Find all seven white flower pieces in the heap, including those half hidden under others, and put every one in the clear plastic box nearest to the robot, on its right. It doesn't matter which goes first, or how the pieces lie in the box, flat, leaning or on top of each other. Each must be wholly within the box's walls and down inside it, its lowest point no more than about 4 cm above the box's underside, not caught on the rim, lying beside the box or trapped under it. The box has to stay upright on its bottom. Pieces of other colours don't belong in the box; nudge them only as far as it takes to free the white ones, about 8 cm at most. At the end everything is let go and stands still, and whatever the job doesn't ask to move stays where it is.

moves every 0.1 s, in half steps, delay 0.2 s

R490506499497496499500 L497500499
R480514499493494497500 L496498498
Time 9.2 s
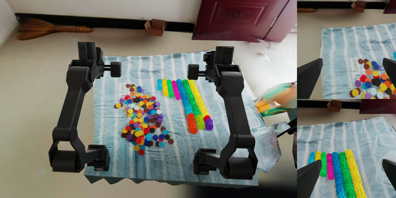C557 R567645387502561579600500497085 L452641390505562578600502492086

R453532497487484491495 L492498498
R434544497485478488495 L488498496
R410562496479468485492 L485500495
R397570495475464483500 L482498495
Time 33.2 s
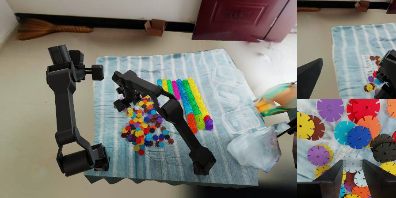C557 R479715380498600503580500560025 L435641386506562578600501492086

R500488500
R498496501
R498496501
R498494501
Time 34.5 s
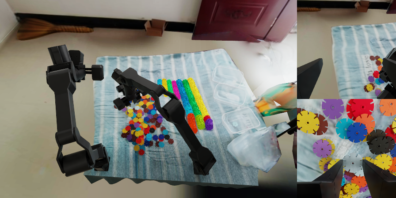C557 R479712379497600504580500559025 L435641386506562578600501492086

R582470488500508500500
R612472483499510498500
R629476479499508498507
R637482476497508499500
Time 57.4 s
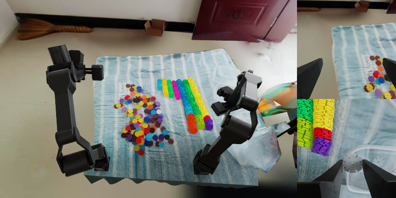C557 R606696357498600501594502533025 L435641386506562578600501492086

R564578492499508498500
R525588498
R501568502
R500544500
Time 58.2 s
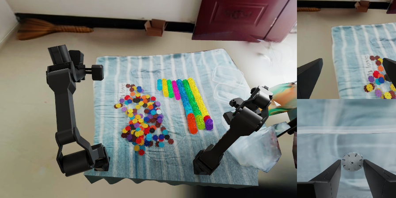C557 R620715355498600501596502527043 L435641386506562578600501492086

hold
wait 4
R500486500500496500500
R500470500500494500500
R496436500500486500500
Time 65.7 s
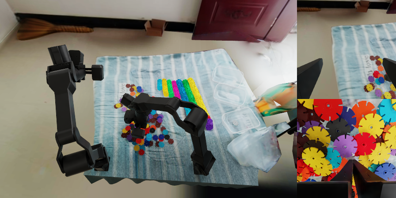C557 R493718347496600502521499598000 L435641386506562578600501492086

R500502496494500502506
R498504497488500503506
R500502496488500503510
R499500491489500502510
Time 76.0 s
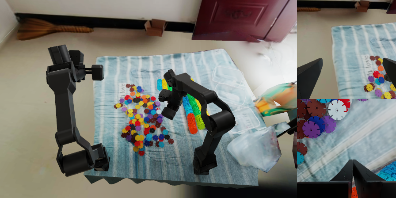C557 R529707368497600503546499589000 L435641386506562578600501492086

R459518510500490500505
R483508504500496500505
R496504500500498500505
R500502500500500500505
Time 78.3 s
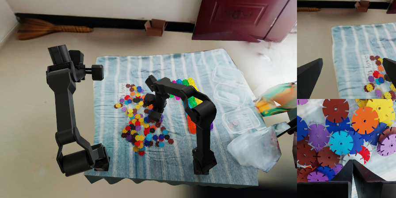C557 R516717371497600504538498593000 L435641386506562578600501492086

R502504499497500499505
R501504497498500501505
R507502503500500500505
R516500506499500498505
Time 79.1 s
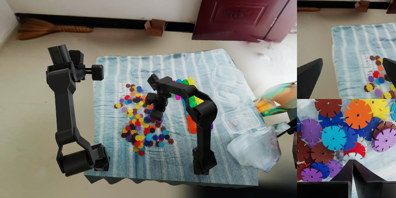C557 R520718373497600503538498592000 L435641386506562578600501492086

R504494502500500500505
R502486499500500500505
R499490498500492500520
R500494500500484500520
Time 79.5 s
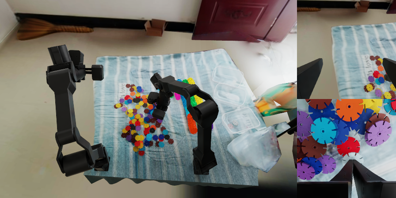C557 R522717373497600503538499592000 L435641386506562578600501492086

R499496498499478498529
R499496498501478497517
R500498500502488499510
hold
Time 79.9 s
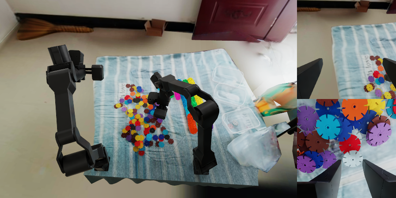C557 R521716373497600502526498596043 L435641386506562578600501492086

hold
hold
hold
R500502500500498507500
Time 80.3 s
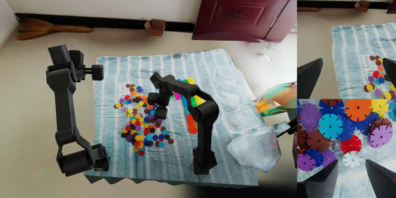C557 R521716373497600503524498597038 L435641386506562578600501492086

R499504503501494516500
R500508504500492519500
R500510504502490518500
R500514500502494511500
R499514498
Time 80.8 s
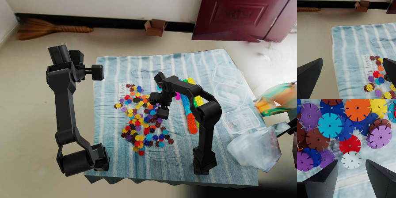C557 R522717374486599503521500598038 L435641386506562578600501492086

R498508501500500500496
hold
hold
hold
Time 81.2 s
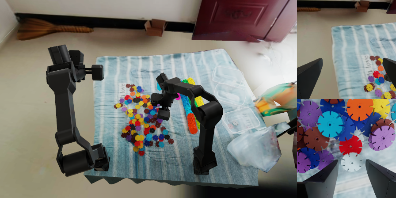C557 R521718373484599503519500598033 L435641386506562578600501492086

hold
hold
R500500500501500502489
R500502500500500500489
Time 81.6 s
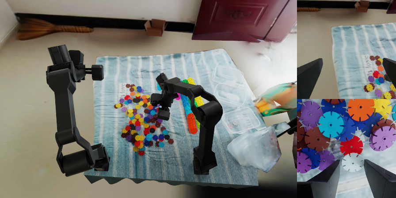C557 R521718373484599503519500598033 L435641386506562578600501492086

R498494501503500501494
R497488502
R499494498
hold
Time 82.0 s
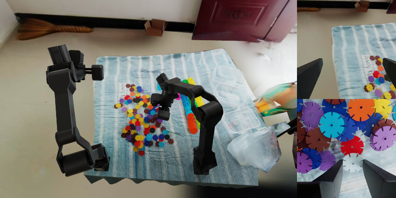C557 R522718373484599504520499598025 L435641386506562578600501492086

R503490498
R505480497
R505474497
R501472497
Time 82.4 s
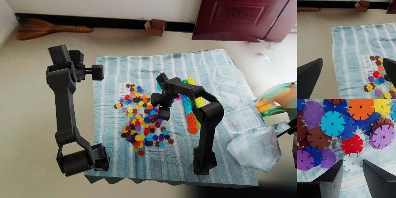C557 R522716373484599504520500598025 L435641386506562578600501492086

R499484498
R499494498
hold
hold
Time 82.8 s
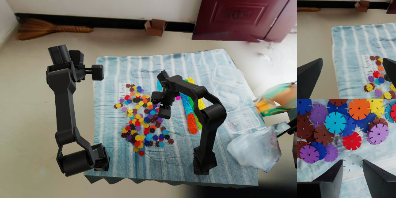C557 R523713372484599504520499598025 L435641386506562578600501492086

R512494500500504500500
R524488497497508499500
R553478490496520498500
R578470485496528498500
R609466480496536498500
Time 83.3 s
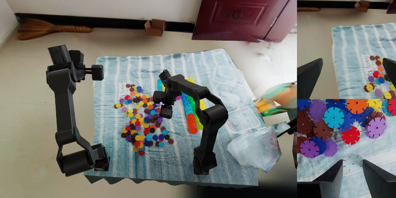C557 R527710372484599504526501597025 L435641386506562578600501492086

R624466478497538495500
R631470475497536495500
R634476476495536496500
R636478475493538497500
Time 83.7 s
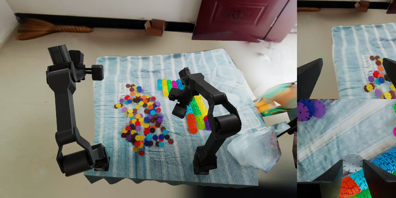C557 R551703368488599505550502587025 L435641386506562578600501492086

R634478476495538496500
R632476477497538495500
R634478476495540496500
R636482475495540496500
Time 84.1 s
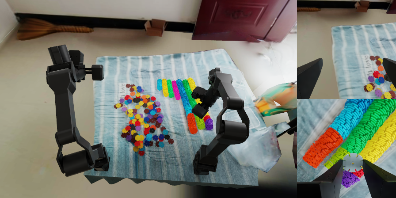C557 R578699363491600504571503570025 L435641386506562578600501492086

R636484475495540496500
R634490476495538496500
R637494476495540496500
R625526480495536496500
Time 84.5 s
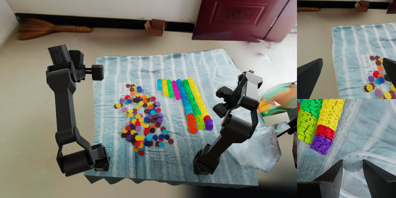C557 R606696358494600503588504547025 L435641386506562578600501492086

R611554481495534496500
R566580488496520498500
R526590495499506498500
R501572502
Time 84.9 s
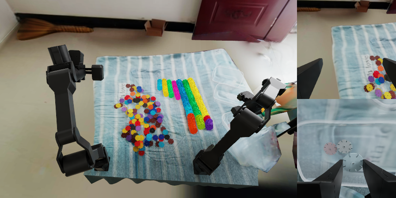C557 R627705354498600500596502526025 L435641386506562578600501492086

R500546500
R500518500502500499515
R499508498500500500515
R501502502500500500509
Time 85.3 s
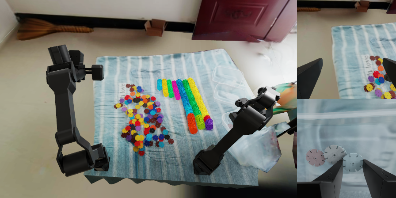C557 R627716354498600500596502527030 L435641386506562578600501492086

hold
hold
hold
hold
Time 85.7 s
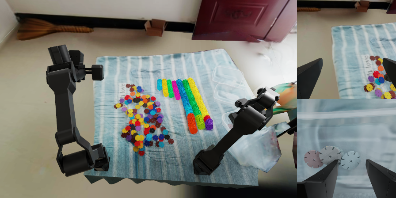C557 R627716354498600500596502527038 L435641386506562578600501492086

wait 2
R500490500500496500500
R500476500500490500500
R500446500502478499500
R498420501503468501500
R462414508503452501493
R427418516502438499493
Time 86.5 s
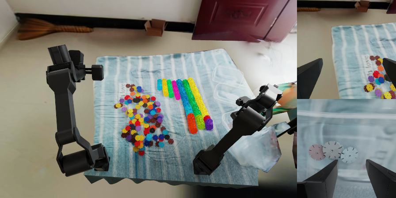C557 R627706354498600501592502540038 L435641386506562578600501492086

R391454522502438499492
R378486524502444499500
R370506524500448500493
R369508525503448501500
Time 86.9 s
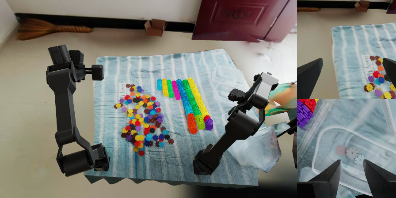C557 R608696358497600501568501573023 L435641386506562578600501492086

R371512525503448501495
R371514525502448499495
R371516525502448499500
R370518524502448499500
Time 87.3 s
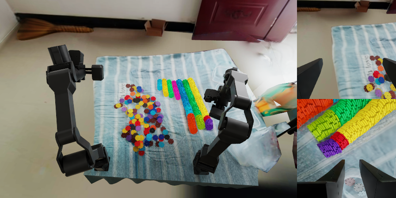C557 R581698363496600501537501593017 L435641386506562578600501492086

R372518523502448499495
R371518525502448499495
R372518527503450501489
R372520527503452501500
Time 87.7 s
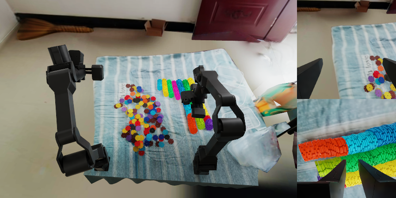C557 R555701368497600501501499600007 L435641386506562578600501492086

R373526524500452500500
R375530523502450499505
R393532521502452499505
R412532518502456499505
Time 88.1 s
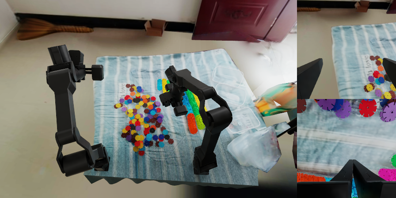C557 R530707372496600500467499594000 L435641386506562578600501492086

R442524513500472500505
R464518507500482500505
R484508505501494502505
R494502502500498500505
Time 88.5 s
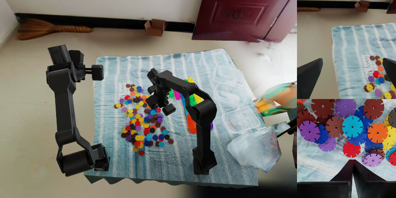C557 R517712375497600500447498585000 L435641386506562578600501492086

R500500500500500500505
R500500500500500500505
R500500500500500500505
R500498500500500500505
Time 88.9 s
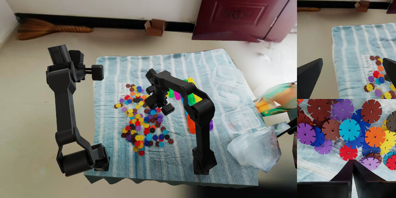C557 R516713375496600500446498584000 L435641386506562578600501492086

R500498500500500500505
R500500500500500500505
R500500500500500500505
R495506503500500500505
R491512508499500498505
R486516511499500498505
R484518515499500498505
R488518510497500499505
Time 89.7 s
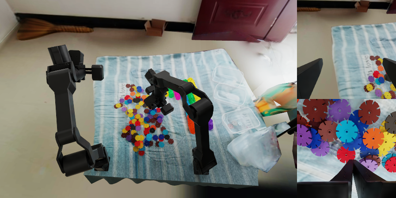C557 R515714376497600499446499584000 L435641386506562578600501492086

R494518506499500498505
R498516501499500498505
R500516500500502500505
R500510500500502500505
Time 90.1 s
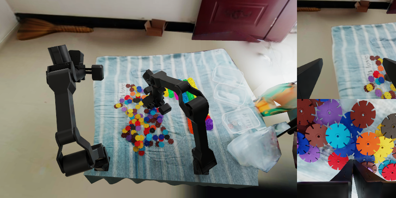C557 R513718378498600498445500584000 L435641386506562578600501492086

R500504500500500500505
R502502499500500500505
R500502500500500500505
R502502499499500498505
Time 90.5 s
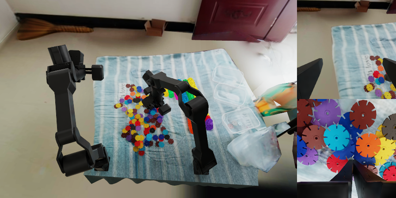C557 R513718377497600499446500584000 L435641386506562578600501492086

R502502499499500498505
R500504500500500500505
R502504499498500501505
R502498499501500502505
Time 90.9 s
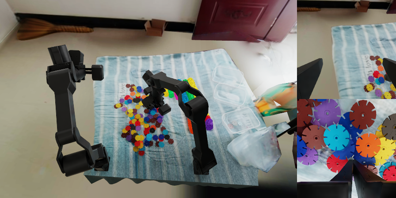C557 R513718378497600499446500584000 L435641386506562578600501492086

R502492499504500502505
R504494495503500501505
R507498488500500500505
R505500492495500496506
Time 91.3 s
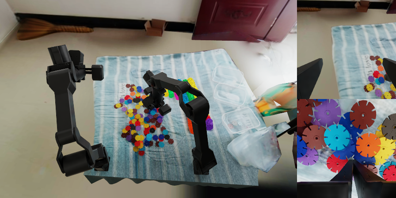C557 R513718377496600500446498584000 L435641386506562578600501492086

R502502496490500492506
R505502497488500493510
R508500490491500494510
R509500487499500498514
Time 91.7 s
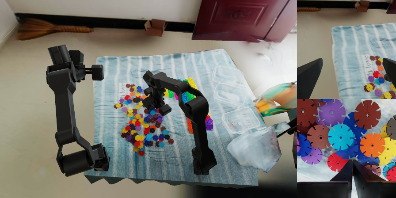C557 R514718376499600495446504584004 L435641386506562578600501492086

R509500487505500504508
R512502485504500502515
R509500485501500502509
R508492490504500502506
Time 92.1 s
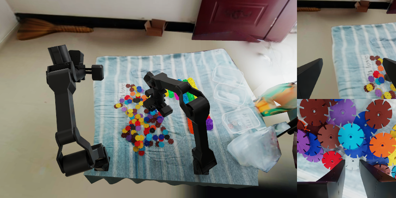C557 R516718374499600496446502584021 L435641386506562578600501492086

R502486496507500503500
R498488501505506504500
R498492501502514503500
R496496500501530502512
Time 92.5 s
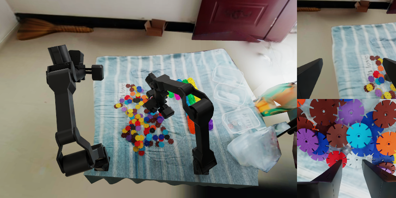C557 R517717372497600498447500585027 L435641386506562578600501492086

R497496502501544502512
R495494503499562503507
R495494503499572503500
R495494503499566503500
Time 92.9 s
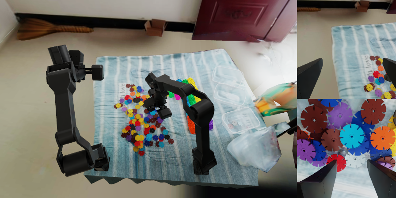C557 R516716373497600500473499596039 L435641386506562578600501492086

R495496503501556502500
R494496502501538502500
R497498499501524502500
R498498501501510502500
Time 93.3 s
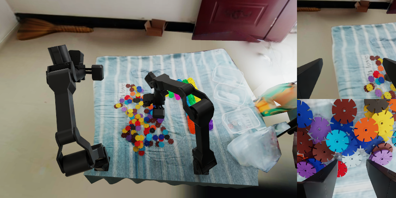C557 R515716374497600502514499599039 L435641386506562578600501492086

hold
hold
hold
hold
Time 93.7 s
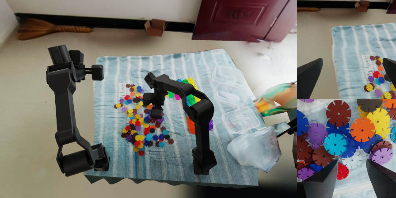C557 R515716374496600502518498598039 L435641386506562578600501492086

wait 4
R500500500500506500494
R503502501500512500494
R503502501498518501488
R503502501498522501495
R501502502500524500485
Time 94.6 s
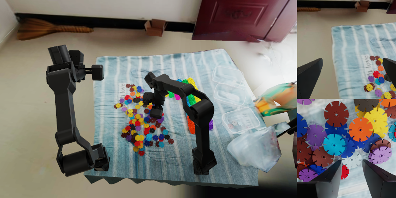C557 R515716374496600503525498597029 L435641386506562578600501492086

R501504502500526500500
R501504502498526501486
R501504502498524501500
R501506502500518500500
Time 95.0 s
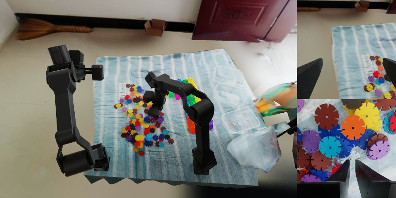C557 R516716375497600503541499591008 L435641386506562578600501492086

R503508501500512500505
R503512501500506500505
R502516499500502500505
R499510498500500500505
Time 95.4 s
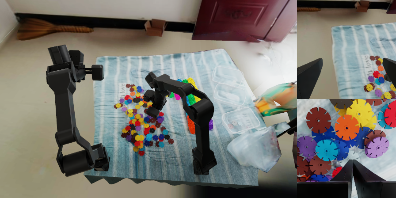C557 R517717375497600503550499587000 L435641386506562578600501492086

R499504498500500500505
R500504500500500500505
R502504499499500498505
R499504498497500499505
